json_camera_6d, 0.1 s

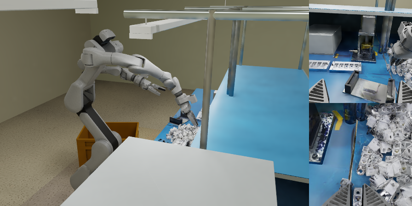R 294 151 1922, 50 86 13, -30 31 -90, 18. L 57 -85 2127, 87 45 -18, -34 30 -89, 119. Camera 848, 0 -94 -34
{"right": {"position": [0.294, 0.151, 1.922], "rotation": [0.810, -0.414, -0.416, -0.303, 0.312, -0.900], "gripper": 0.018}, "left": {"position": [0.057, -0.085, 2.127], "rotation": [0.346, -0.842, -0.414, -0.341, 0.299, -0.891], "gripper": 0.119}}

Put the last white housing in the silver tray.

{"right": {"position": [0.297, 0.158, 1.921], "rotation": [0.810, -0.416, -0.414, -0.302, 0.310, -0.901], "gripper": 0.019}, "left": {"position": [0.057, -0.085, 2.127], "rotation": [0.346, -0.842, -0.414, -0.341, 0.299, -0.891], "gripper": 0.119}}
